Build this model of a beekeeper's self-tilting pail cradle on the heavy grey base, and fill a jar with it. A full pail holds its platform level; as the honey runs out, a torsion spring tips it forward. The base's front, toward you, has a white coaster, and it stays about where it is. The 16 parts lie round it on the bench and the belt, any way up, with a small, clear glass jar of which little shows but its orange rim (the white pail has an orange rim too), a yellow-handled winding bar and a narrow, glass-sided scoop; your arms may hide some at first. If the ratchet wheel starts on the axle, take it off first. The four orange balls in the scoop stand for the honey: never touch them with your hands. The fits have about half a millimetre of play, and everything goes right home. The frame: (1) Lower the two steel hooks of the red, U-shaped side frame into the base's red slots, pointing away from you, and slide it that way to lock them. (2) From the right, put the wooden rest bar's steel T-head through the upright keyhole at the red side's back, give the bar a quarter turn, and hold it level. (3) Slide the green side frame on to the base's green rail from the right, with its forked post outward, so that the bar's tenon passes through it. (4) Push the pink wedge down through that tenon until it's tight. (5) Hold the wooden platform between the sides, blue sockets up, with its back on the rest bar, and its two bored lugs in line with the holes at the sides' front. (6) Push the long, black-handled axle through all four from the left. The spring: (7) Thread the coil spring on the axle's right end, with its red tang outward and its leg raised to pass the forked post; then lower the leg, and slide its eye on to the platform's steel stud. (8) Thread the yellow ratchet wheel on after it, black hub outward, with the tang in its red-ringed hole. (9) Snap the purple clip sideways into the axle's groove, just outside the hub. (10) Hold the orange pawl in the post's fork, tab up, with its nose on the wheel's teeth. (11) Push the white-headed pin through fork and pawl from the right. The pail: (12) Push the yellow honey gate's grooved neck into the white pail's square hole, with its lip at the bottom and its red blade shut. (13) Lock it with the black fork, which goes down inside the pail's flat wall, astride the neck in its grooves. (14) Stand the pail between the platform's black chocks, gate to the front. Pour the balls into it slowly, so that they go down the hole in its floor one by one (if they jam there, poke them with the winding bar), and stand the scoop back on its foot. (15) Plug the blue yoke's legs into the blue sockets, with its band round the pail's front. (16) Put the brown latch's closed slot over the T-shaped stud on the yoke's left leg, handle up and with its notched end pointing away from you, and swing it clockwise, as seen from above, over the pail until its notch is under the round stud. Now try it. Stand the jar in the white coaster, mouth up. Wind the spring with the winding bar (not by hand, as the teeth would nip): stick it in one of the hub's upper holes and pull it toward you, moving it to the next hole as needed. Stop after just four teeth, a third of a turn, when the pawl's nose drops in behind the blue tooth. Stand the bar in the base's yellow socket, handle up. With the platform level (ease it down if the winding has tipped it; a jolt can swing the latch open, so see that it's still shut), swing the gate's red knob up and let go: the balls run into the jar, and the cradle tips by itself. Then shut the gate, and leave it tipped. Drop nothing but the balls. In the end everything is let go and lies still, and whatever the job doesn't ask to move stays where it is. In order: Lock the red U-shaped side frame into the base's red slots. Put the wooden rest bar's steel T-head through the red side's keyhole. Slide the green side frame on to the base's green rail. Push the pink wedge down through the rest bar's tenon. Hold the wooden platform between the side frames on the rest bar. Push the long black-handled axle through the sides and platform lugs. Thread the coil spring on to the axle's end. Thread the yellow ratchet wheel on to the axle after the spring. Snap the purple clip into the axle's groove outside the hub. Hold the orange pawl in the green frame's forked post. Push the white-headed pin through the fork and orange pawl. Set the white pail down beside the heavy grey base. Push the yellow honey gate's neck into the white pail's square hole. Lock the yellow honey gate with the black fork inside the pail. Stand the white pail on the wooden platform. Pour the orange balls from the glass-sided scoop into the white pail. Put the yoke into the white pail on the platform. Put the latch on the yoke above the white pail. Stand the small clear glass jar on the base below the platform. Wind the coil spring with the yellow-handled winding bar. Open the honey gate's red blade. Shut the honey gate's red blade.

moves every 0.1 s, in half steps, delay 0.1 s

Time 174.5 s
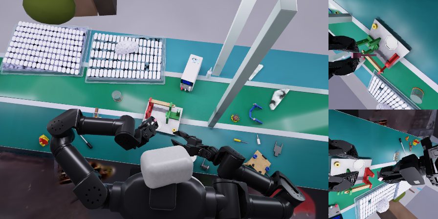C570 R508787318430556545524460588030e622744239 L484791339521578559444460573014e393717302

R476488569505480506500e467554539
R474488567504476505500e461554550
R470484565507474502500e457550558
R470486558507470499500e453544566
R468488549506466495500e449536574
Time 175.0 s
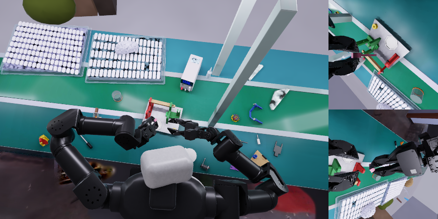C570 R501785332420552530506457590030e612756250 L484791339521578559444460573014e393717302

R470492545508466491500e446528580
R469494538508464488500e444520584
R474498531506464485500e444510584
R479498528505466481500e445502581
R485500523505468478500e446494577
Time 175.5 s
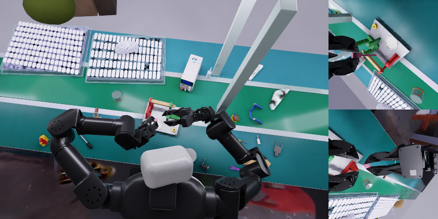C570 R495785341422562504468454583030e598762271 L484791339521578559444460573014e393717302

R488498520506470479500e452488567
R493500516505474481500e457486558
R496498514505480483500e464486547
R496498511504486486500e474488534
R496498508501492492500e482492522
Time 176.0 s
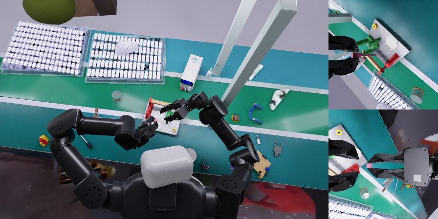C570 R494785344433573492445458573030e589760283 L484791339521578559444460573014e393717302

R496498501e490496510
hold
hold
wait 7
R493508501500498503500
R488514502498500504500
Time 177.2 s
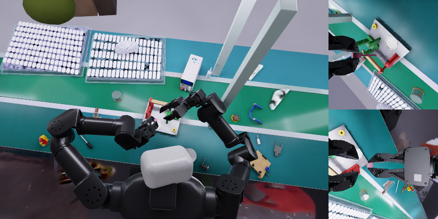C570 R493785344434575490442459571030e587759286 L484791339521578559444460573014e393717302

R488518502495502504500
R490516500495500504500
R491516502495500504500e501496504
R494512502e505492503
R500510503
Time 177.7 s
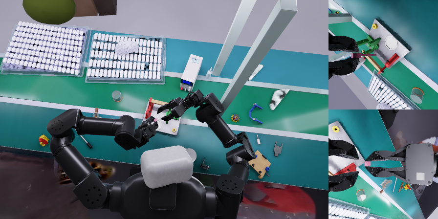C570 R490788344432572487444459572030e586760286 L484791339521578559444460573014e393717302

R498510501
R496512501
R496512501
R494510499
R496510501
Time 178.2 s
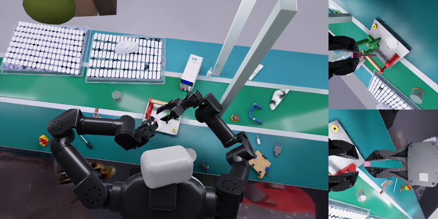C570 R489789344432572488444460572030e585759286 L484791339521578559444460573014e393717302

R494510499
R497510500
R497508500
R496508501
R494510499
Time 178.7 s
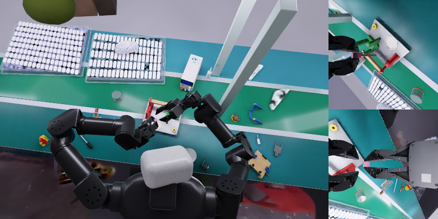C570 R487791344432572488444460572030e585760286 L484791339521578559444460573014e393717302

R494510499
R496510501
R496510501
R497508500
R499506498500500500470
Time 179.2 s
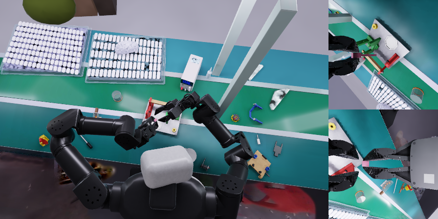C570 R486792344432572488444460572030e584760286 L484791339521578559444460573014e393717302

R500504500500500500470
R501504502500500500478
hold
hold
hold
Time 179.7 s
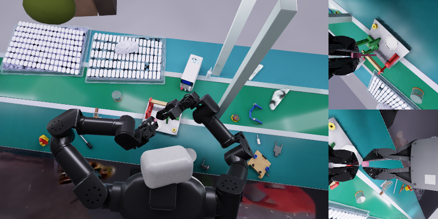C570 R486793344432572487444460572000e583761285 L484791339521578559444460573014e393717302

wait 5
R497502503501502502500e499504496
R491506508507506505500e496514485
R484510515512512508500e493528472
R480514524514518511500e487540459
R483516529518524513500e483550444
R492518538523532515500e481556428
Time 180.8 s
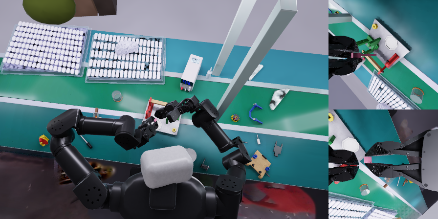C570 R483796349427569502454449573000e581767279 L484791339521578559444460573014e393717302

R507518543525538515500e479558414
R531520547527542514500e476554404
R556520547529546510500e476548394
R584524543527550504500e475542386
R606524533526550500500e474532385
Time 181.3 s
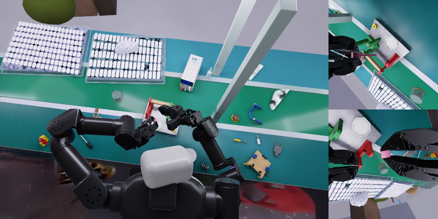C570 R490801362430555546486427567000e576779257 L484791339521578559444460573014e393717302

R623526522525548495500e477522385
R633528506522544490500e478512390
R635526491520540486500e478502397
R624522482516536485500e483496409
R608518477512528483500e485492424
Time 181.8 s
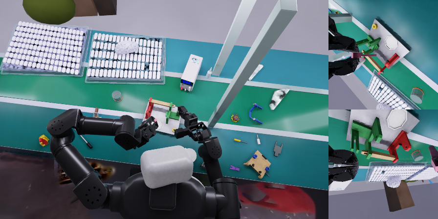C570 R525807365462545581503413550000e570783230 L484791339521578559444460573014e393717302

R580510479510520487500e489492445
R551504487507512492500e494494467
R521502494e497498487
R507496499
R503494500
